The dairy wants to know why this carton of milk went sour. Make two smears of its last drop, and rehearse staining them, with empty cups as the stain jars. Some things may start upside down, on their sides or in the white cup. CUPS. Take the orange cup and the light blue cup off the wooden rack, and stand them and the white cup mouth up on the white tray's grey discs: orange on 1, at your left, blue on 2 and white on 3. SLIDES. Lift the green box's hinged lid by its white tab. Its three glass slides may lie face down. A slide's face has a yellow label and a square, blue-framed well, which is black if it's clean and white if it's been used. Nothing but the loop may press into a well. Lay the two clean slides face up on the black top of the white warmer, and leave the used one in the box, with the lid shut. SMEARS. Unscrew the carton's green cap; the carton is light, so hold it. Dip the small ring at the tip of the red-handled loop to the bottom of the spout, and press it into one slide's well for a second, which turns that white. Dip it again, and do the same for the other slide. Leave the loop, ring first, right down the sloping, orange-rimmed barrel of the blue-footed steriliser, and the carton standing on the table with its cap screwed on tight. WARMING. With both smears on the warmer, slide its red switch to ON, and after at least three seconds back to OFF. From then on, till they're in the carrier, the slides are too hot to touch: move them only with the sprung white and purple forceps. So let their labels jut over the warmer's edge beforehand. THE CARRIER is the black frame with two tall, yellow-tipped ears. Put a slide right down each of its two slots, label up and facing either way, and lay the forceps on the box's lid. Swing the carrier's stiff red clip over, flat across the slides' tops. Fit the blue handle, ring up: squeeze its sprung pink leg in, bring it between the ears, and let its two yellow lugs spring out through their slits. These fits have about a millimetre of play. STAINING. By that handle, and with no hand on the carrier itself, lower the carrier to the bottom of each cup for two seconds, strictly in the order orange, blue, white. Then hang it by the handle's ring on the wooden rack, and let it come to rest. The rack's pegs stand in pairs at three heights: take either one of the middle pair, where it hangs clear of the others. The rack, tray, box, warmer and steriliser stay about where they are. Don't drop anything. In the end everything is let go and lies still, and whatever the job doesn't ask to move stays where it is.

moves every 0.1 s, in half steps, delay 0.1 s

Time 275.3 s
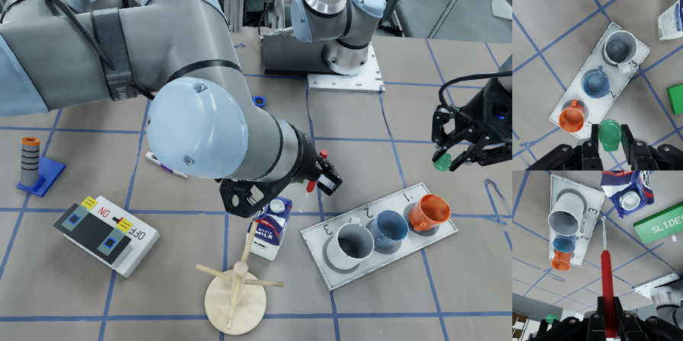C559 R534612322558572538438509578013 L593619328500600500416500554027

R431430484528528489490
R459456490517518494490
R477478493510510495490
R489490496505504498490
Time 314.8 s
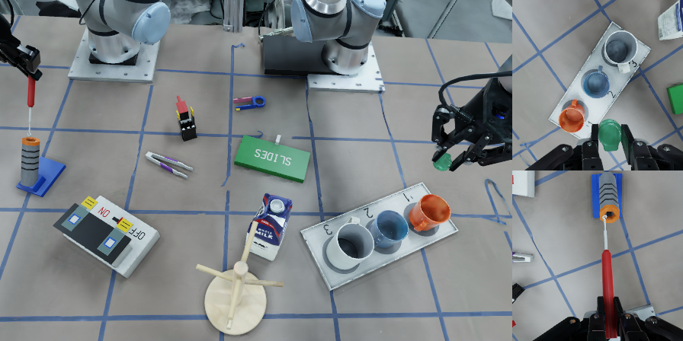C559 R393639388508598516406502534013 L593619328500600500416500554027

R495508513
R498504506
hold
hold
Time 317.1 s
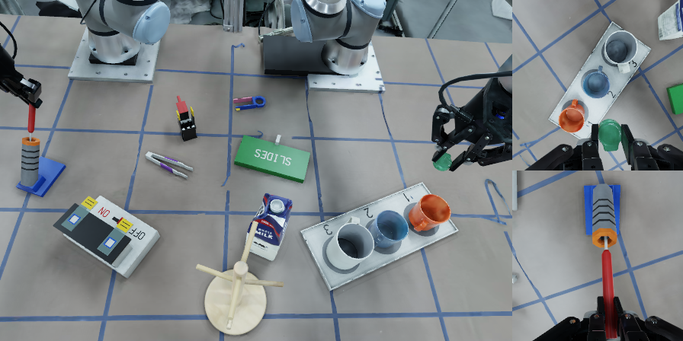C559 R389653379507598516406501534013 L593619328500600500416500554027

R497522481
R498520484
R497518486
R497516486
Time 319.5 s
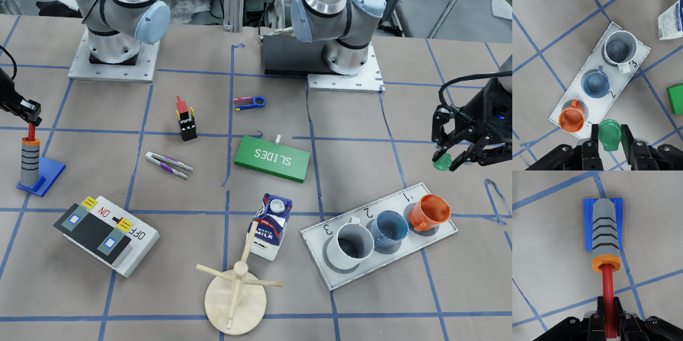C559 R387661373507598517406501534013 L593619328500600500416500554027

hold
R501500498500500500532
R501498498500500500532
R501498498500500500532
R501498498500500500532
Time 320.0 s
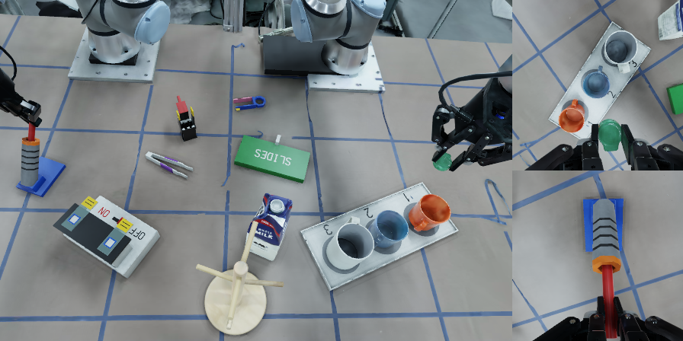C559 R387661373507598517406501534016 L593619328500600500416500554027

R501488498501500498524
R499476497501500498508
R498466495
R498468495
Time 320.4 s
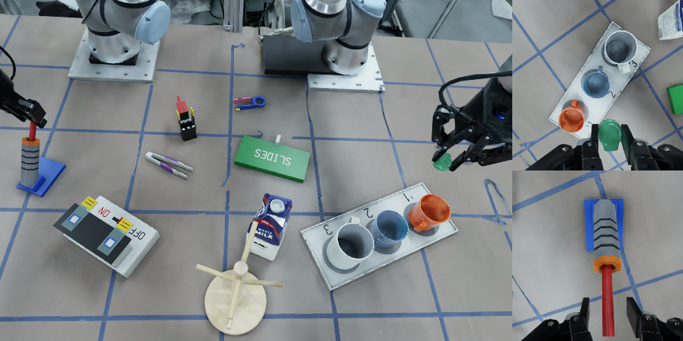C559 R387660373508598517406502534044 L593619328500600500416500554027

R496462494
R496460494
R496460494
R495470496
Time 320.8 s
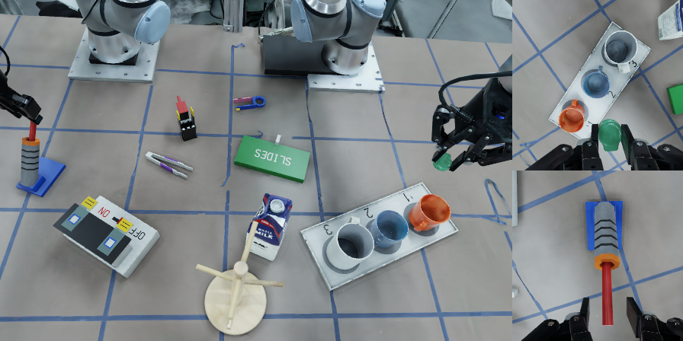C559 R387655372508598517406502534044 L593619328500600500416500554027

R496478499
R498488499
R498494499
hold
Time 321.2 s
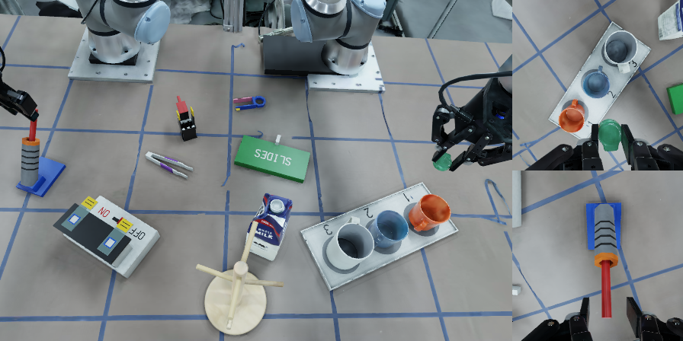C559 R386653372508598517406502534044 L593619328500600500416500554027

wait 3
L472506489
L400524469
L301550449
L197576440500502500490
L235568453
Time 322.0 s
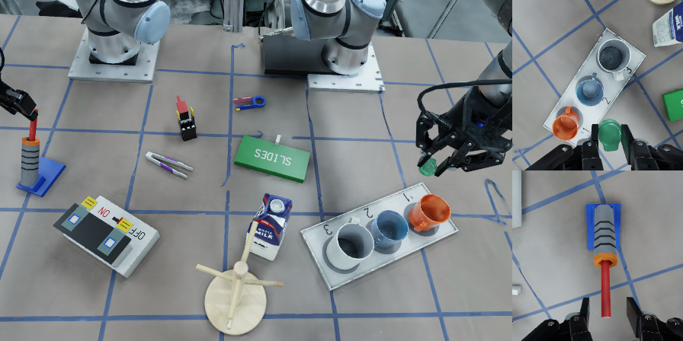C559 R386652372508598517406502534044 L578623324500600500416500554027

L299552470
L269560486
L246566501498502499490
L285556505
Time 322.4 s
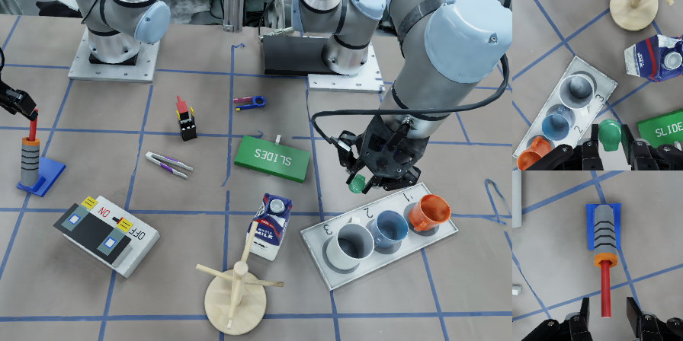C559 R386652371508598517406502534044 L549631320500600500416500555027

L310550513
L375532511
L424520508
L457510505
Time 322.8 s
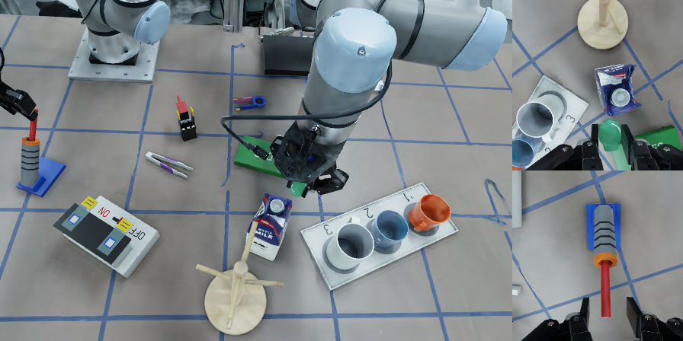C559 R386652371508598517406502534044 L529636322500600499417501555027

L478506500
L489502500
L494502498
hold
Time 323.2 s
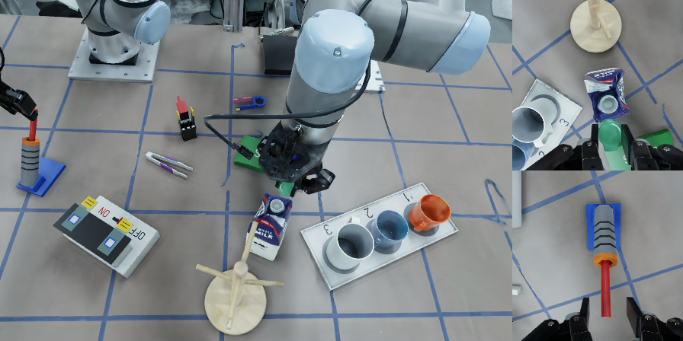C559 R386653372508598517406502534044 L525637322500600499417501555027

hold
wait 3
R508500490496498500500
R532504463488488497500
R569510422474476494500
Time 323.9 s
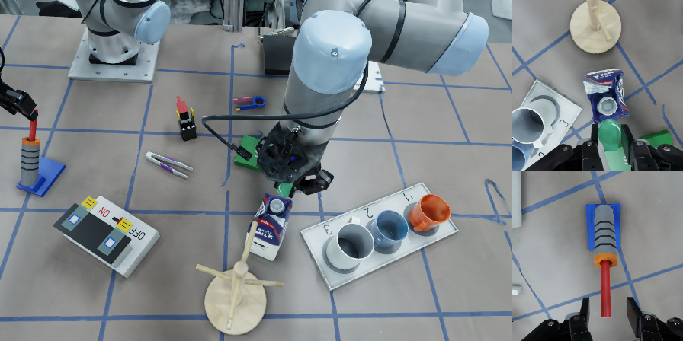C559 R387653371508598516406502534044 L525637322500600499417501555027

R619512377459460490500
R675510341446444485500
R730502320433428480500
R696498358444440484500
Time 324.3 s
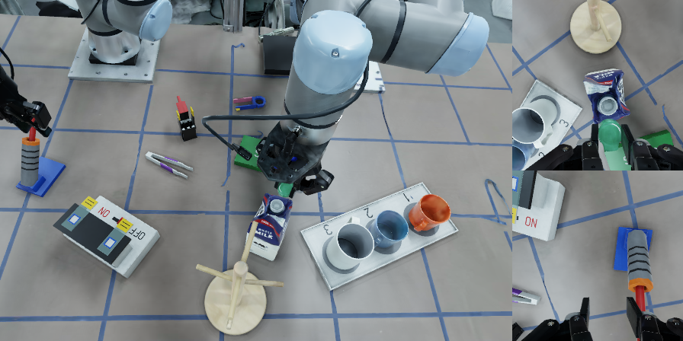C559 R399654358510599503402509519044 L525637322500600499417501555027

R734486365439432480500
R768474382436426477500
R719476413449440482500
R750464427444432478500
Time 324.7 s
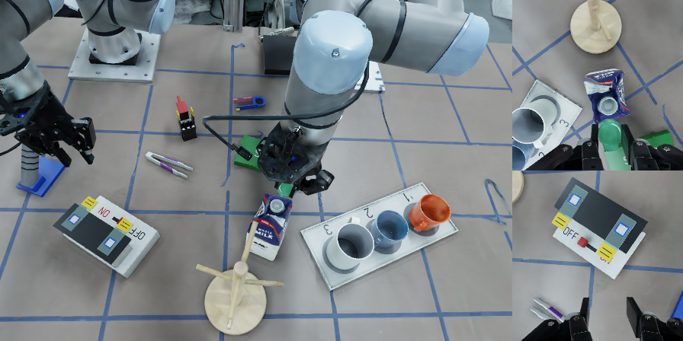C559 R430653339522595479403519483044 L525637322500600499417501555027

R762456451443430475500
R710462469456444481500
R714458486456444481500
R693458501460450482500
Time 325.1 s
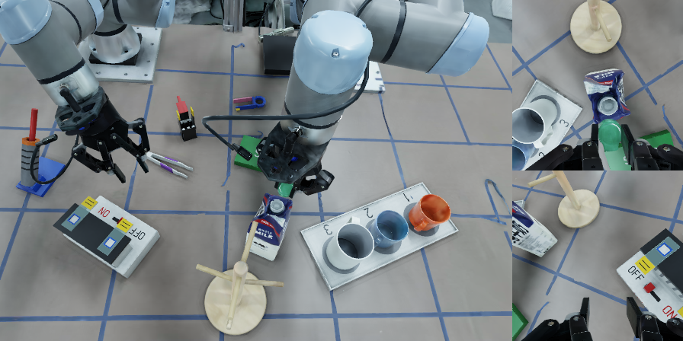C559 R455649333536588469412521458044 L525637322500600499417501555027

R660464507467458485500
R612474510477470489500
R570484508486482492500
R536492506493490497500
